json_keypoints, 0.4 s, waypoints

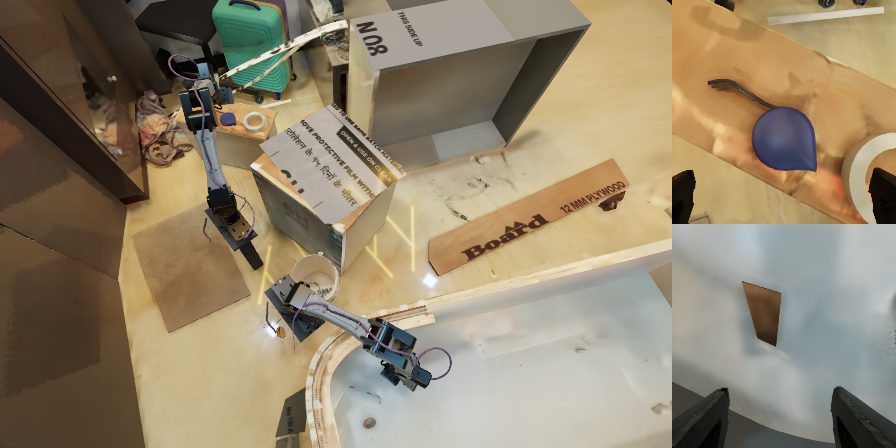R 155 -569 103, -4 3 -100, -97 -25 3, 51. L 269 745 423, 25 49 -83, 89 -45 0, 89. Camera -63 -488 1559, 28 34 -90, 77 -63 0
{"right": {"points": [159.9, -572.6, 222.4, 189.9, -560.2, 101.5, 120.8, -578.1, 103.5]}, "left": {"points": [239.0, 685.6, 523.1, 317.4, 720.4, 423.1, 220.3, 769.4, 423.1]}}

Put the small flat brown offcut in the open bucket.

{"right": {"points": [166.1, -575.4, 210.5, 198.7, -563.3, 90.1, 130.0, -584.5, 90.9]}, "left": {"points": [239.0, 685.7, 523.2, 317.7, 720.1, 423.1, 219.8, 769.5, 423.1]}}
